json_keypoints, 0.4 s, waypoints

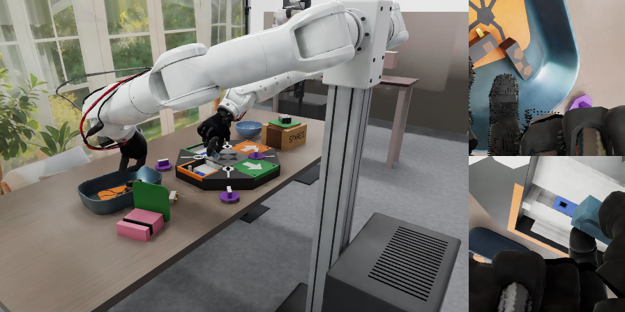R 441 60 82, -17 4 -98, -28 -96 1, 13, tips -2 -142 191, 6 -149 181, 0 -131 118, 8 -123 102, 20 -127 101. L 528 364 104, 25 34 -91, 32 -91 -25, 25, tips -29 144 189, -13 166 183, -19 132 96, -3 134 89, 8 132 78. Camera -325 938 550, 56 -73 -38, -79 -61 0
{"right": {"points": [462.1, 54.7, 199.8, 445.9, 75.3, 81.5, 436.6, 43.9, 81.9], "thumb": [-1.7, -142.0, 191.1], "index": [6.4, -148.7, 181.2], "middle": [0.3, -131.3, 118.4], "ring": [8.3, -123.1, 102.3], "little": [20.1, -126.9, 100.8]}, "left": {"points": [498.9, 323.1, 213.2, 535.5, 343.1, 98.5, 521.2, 384.1, 109.9], "thumb": [-28.8, 143.9, 189.1], "index": [-13.0, 165.7, 183.0], "middle": [-18.5, 132.3, 96.2], "ring": [-3.4, 133.8, 88.8], "little": [8.5, 132.0, 77.6]}}

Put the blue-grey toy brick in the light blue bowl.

{"right": {"points": [486.5, -89.3, 210.6, 490.5, -82.8, 90.4, 483.1, -101.4, 90.9], "ring": [8.4, -123.1, 102.4], "little": [20.2, -126.9, 100.9]}, "left": {"points": [498.8, 323.1, 213.1, 535.7, 342.2, 98.1, 520.9, 384.9, 110.0], "thumb": [-28.3, 144.1, 189.0], "index": [-12.7, 165.2, 182.7]}}
